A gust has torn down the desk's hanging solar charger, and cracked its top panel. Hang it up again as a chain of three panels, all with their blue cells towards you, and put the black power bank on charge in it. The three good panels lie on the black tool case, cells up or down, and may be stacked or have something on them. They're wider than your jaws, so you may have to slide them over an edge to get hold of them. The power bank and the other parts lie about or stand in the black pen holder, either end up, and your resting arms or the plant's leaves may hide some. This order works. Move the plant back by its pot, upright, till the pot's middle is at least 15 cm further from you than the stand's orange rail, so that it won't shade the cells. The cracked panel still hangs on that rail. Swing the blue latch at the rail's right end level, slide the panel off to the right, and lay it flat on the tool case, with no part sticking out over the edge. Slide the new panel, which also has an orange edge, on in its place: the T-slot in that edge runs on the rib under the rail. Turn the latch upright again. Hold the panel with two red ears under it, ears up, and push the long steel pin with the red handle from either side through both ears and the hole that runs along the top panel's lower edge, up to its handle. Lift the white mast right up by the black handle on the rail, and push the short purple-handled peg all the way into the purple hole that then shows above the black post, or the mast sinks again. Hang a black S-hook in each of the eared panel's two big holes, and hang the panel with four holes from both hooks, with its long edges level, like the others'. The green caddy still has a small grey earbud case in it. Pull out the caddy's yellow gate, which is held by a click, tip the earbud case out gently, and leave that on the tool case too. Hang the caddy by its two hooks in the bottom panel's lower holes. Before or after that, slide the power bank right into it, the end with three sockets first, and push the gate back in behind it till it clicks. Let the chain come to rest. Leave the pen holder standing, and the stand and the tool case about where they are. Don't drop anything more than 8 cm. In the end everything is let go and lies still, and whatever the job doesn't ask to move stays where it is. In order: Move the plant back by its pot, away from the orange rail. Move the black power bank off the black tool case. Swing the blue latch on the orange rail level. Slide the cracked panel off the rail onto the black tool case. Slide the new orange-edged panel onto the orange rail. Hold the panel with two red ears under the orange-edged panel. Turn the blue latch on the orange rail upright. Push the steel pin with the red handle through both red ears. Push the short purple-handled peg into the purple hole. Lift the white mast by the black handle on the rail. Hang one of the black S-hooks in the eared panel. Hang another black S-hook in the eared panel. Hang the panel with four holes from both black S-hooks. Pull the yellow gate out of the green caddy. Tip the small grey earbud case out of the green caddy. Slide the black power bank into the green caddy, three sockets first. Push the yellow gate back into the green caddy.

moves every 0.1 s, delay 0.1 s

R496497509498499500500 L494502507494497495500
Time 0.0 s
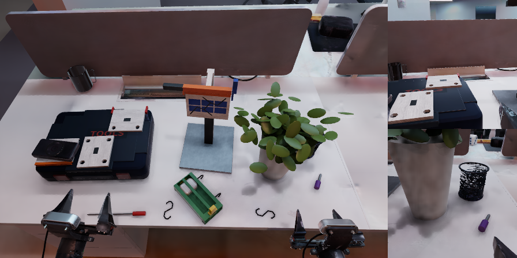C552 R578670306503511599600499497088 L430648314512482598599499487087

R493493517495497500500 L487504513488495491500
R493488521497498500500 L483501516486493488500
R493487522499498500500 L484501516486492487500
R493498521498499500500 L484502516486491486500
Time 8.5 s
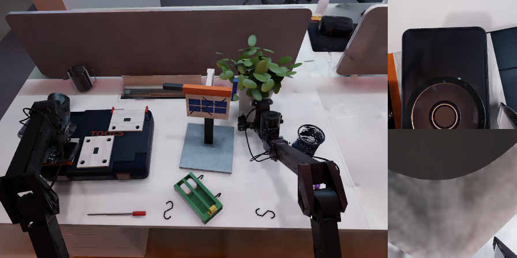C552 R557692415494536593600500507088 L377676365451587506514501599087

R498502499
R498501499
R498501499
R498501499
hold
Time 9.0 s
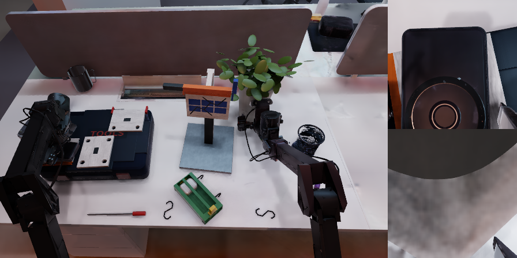C552 R557692415493537593600500507088 L377676365451587506514501599087

hold
hold
R501492487500500500460 L500500500500500501460
R502485474500500500460 L500500500500500501460
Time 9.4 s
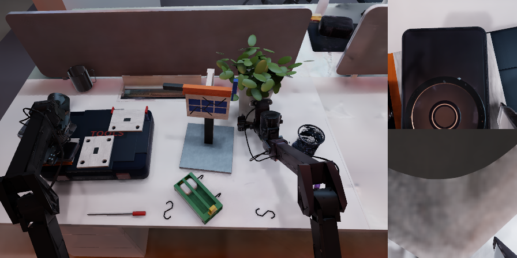C552 R557693414493538592600500507081 L377676365451587506514501599081

R503477469502500500460 L500500500500500500460
R502469472504498502478 L500500500500500500460
R502469472504496502490 L500500500500500500460
R501474476503496502500 L500500500500500500460
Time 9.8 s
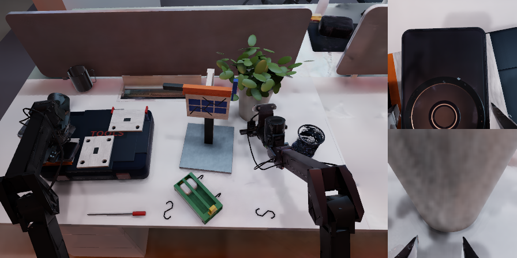C552 R557686402491538592600501510034 L377676365451587506514501599070

R499471479504493504500
R497468479505490505500
R496471484505490505500
R494470484505489505500
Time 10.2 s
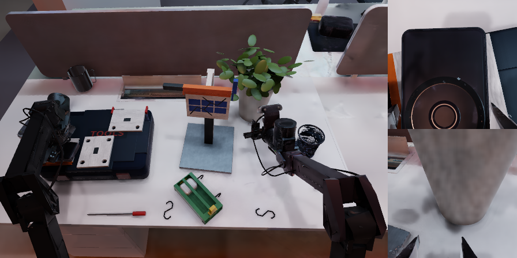C552 R555676394479534592598506520033 L377676365451587506514501599070

R493469481504487505500
R495472484504489504500
R494472483504488504500
R493472480504486504500
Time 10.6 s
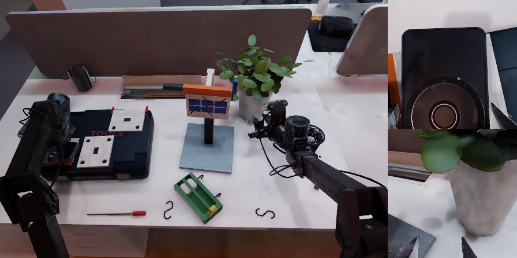C552 R552665388463527589593510535033 L377676365451587506514501599070

R494474483504488503500
R494472483504488503500
R492473481504486503500
R494477484503488502500
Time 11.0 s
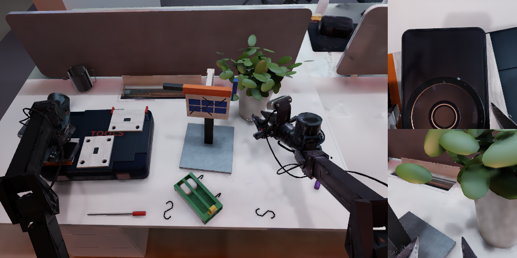C552 R549655382448520583585513551033 L377676365451587506514501599070

R494474486504487502500
R493470485504485503500
R495474487504488502500
R494473487505487502500
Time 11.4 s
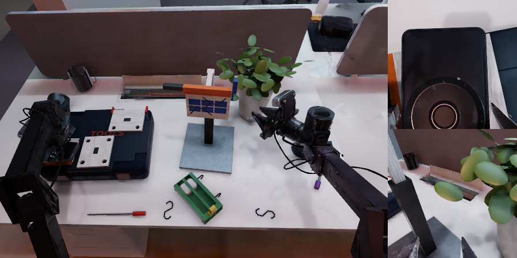C552 R546644377433514573574513566033 L377676365451587506514501599070

R493470486505485502500
R495476489504489502500
R494476490503488502500
R493471490504485502500
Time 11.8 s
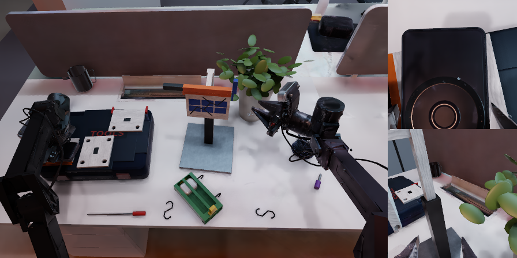C552 R543634373421508561562511578033 L377676365451587506514501599070

R496478492503489501500
R495482493502488501500
R494478494502485501500
R496483495502489501500
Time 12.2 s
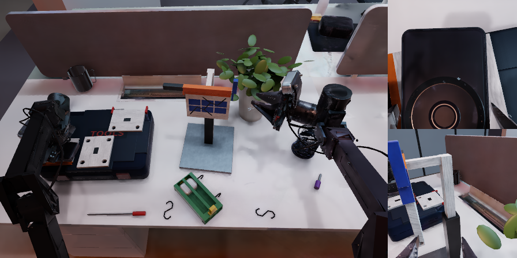C552 R541624370412503547547507588033 L377676365451587506514501599070

R497485494501489501500
R497486496501489501500
R497484495501489501500
R498490497500493500500
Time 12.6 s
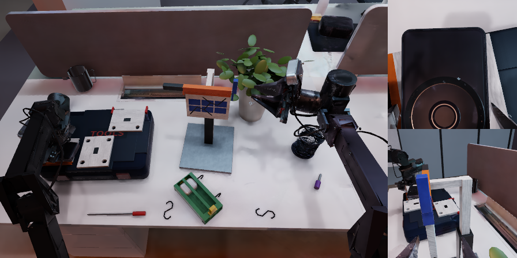C552 R539616368405500532532503595033 L377676365451587506514501599070

R499494498499494500500
R499494499500495500500
R499494499500495500500
R499494499500495500500
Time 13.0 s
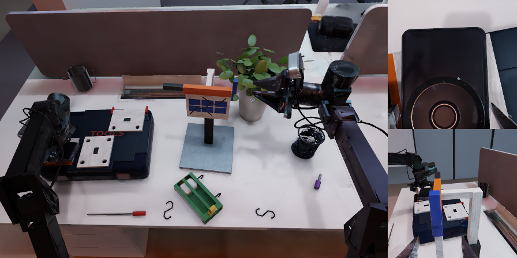C552 R538612367403500524524501597033 L377676365451587506514501599070

R499496499500496499500
R499497499499496499500
R499496499499496500500
R500499500500497500500
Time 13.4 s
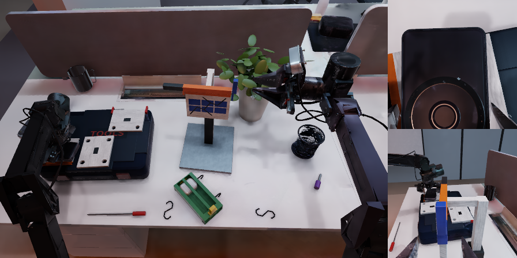C552 R537608366402500518518500598033 L377676365451587506514501599070

hold
hold
R501502502
R501502502
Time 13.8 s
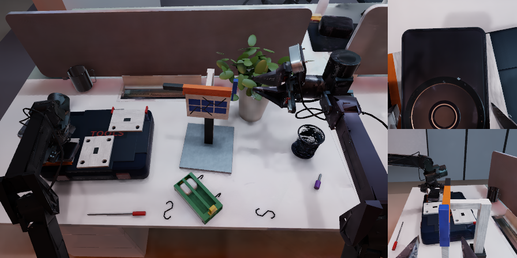C552 R537608366401500516516499599033 L377676365451587506514501599070

R501502502
R501502501
hold
hold
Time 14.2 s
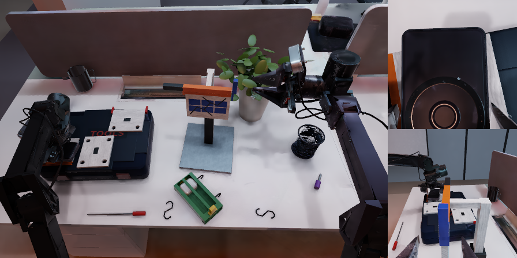C552 R537608366401500516516500599033 L377676365451587506514501599070

hold
R490500502 L506486499500502500490
R481500503 L511472498500503500490
R480499503 L509470498
R482498503499500500500 L520481497500506501490
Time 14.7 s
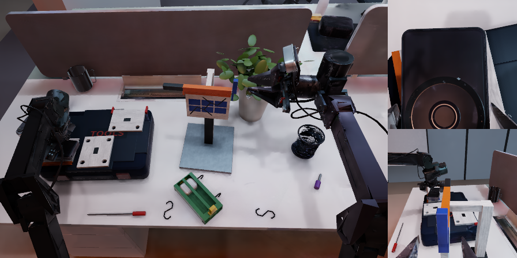C552 R533608367401500515515500599033 L379671365451587507516501599070

R483498504 L531493495499510500490
R482499504 L538496497500513500490
R487499502 L524496502502509501490
R492498500500501501500 L522496501502508501490
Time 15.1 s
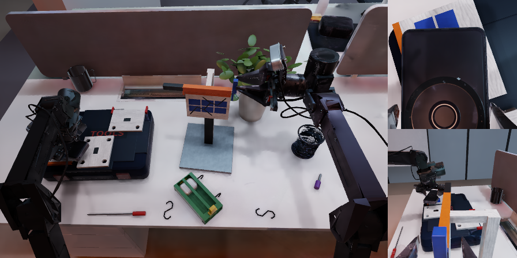C552 R526608368401501514514501599033 L390668363454588512529503596070

R494497499 L527497499501509501490
R492496498 L536495498501512501490
R493493496 L525495501502509501490
R497493493 L523496501502509500490
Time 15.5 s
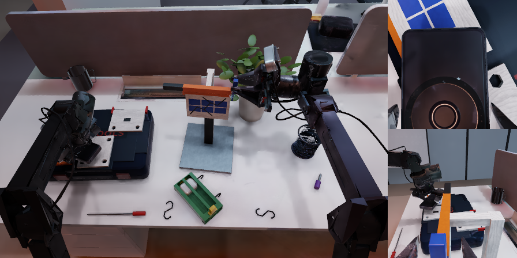C552 R523609368401500515515502599032 L402668361456588517541503591070

R500494492 L527497499502510501490
R500494491 L537496499501513500490
R500494494 L526496501502509500490
R499495493 L523497500502509500490
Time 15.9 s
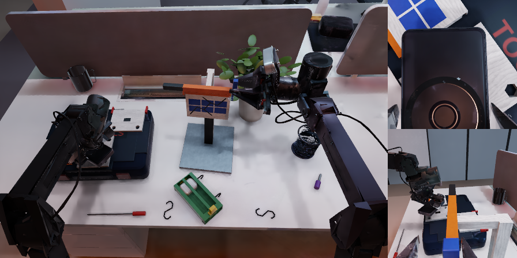C552 R523609366401500515515502599032 L413667360459588523553502585070

R499496491 L527497499502510501490
R498495489 L538496499501513501490
R498495490 L525497501502509501490
R498497489 L523498500502509500490
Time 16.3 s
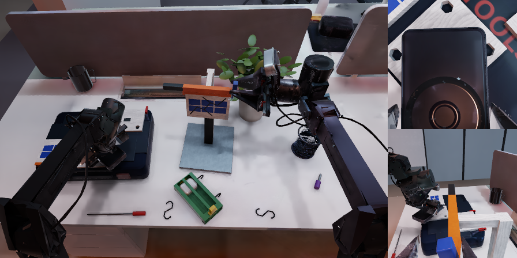C552 R523609365402500518518502598032 L424667358463588529564502576070

R498497488 L527497500502510501490
R497498487 L538496500502514500490
R497498489 L525496501502509500490
R497499491 L523497500501508500490
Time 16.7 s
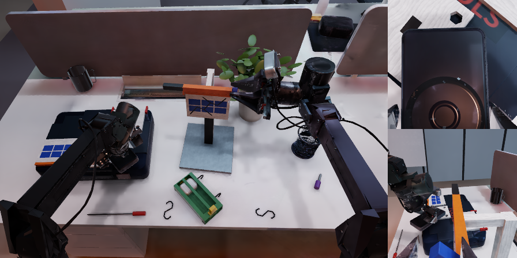C552 R523609363402500518518502598032 L436667357468588534575502567070

R497500491 L528498499501510501490
R497501490 L538499498502513501490
R498501492 L525498500502509500490
R498501493 L524499501502508500490
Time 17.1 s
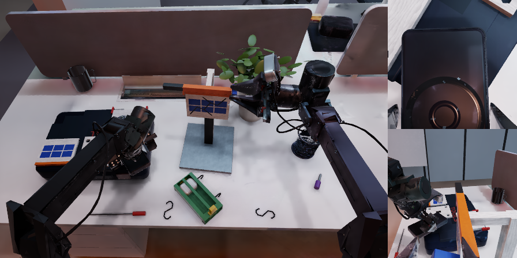C552 R522610361402500517517501598032 L447668355473589537583502556070

R498502492 L529500500502510500490
R498503492 L539501499502513500490
R498500494 L526501501502509500490
R498499495 L524504501501508500490
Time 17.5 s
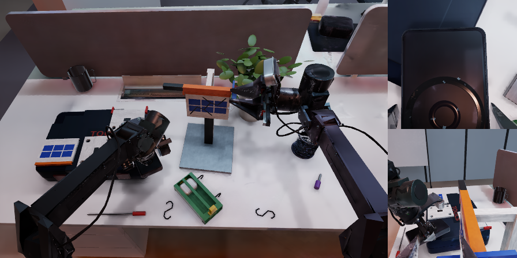C552 R522611360401500517517501599032 L458668354478588542590501544070

R498499496 L529506501501509500490
R498499496 L539508499501512500490
R498498496 L527504501502508499490
R506499496 L526505502502508499490
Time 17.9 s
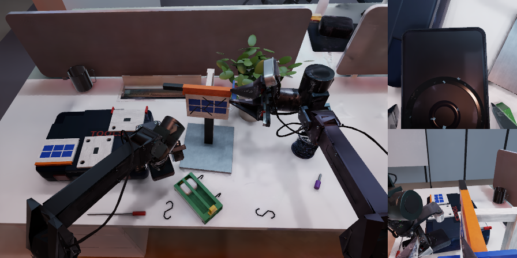C552 R522611359401500517517501599032 L469670352484589544595501533070

R514499497 L530507502502509500490
R519499498 L539511499501512500490
R515498500 L527506501502508500490
R511500501 L526504502502507499490
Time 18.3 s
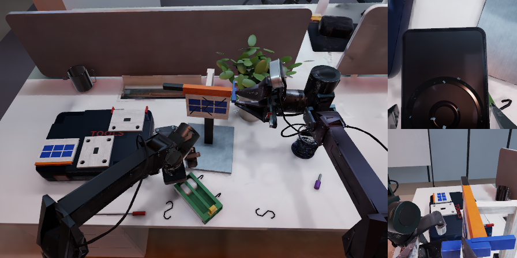C552 R526612358401500515515502599032 L480674350489589545598502521070

R510503503 L531506502503509499490
R512505504 L539510500502511499490
R509504504 L529506501502508499490
R505510507 L527505502502507499490
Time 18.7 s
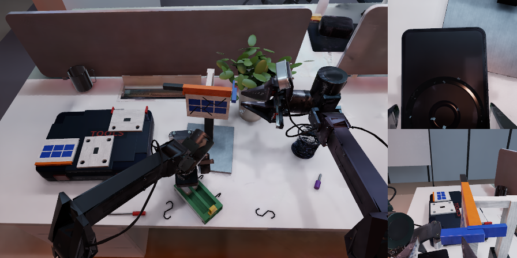C552 R530613358401500515515501599032 L490677349494589546600502509070

R503514510 L532505502502508499490
R503518512 L540509501502510499490
R502512509 L529506500502507499490
R502511509 L528505500502507498490
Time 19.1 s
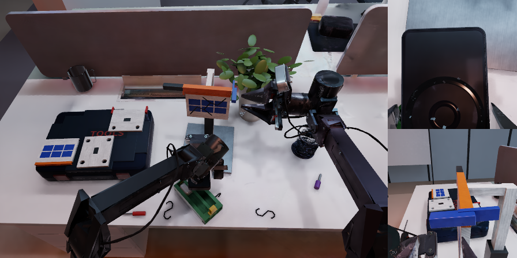C552 R530618361401500514514502599032 L501681347499589546600502499070

R503513510 L533505501503508498490
R503517512 L540508500503509498490
R503512509 L530505499502507499490
R500510507 L528505500502506499490
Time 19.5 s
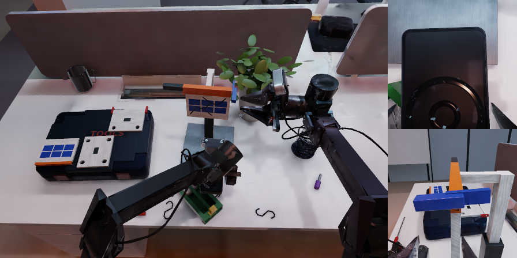C552 R531623364401500514514502599032 L512684346504588547599502489070

R498510508 L533506501502507499490
R497513510 L538509500502509499490
R497509508 L528506498501507499490
R493504506 L528505499501506498490
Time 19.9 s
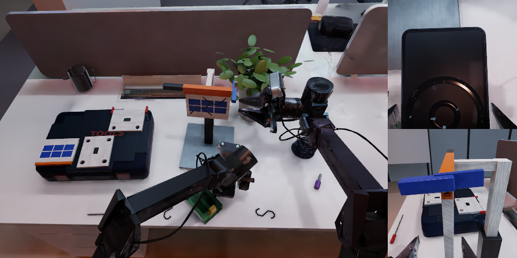C552 R530627366401500514514502599032 L523688344508588547598502479070

R488502506 L533505500502506498490
R486503507 L536508498502508499490
R490503506 L528506496501506499490
R489502506 L520508498501504499490
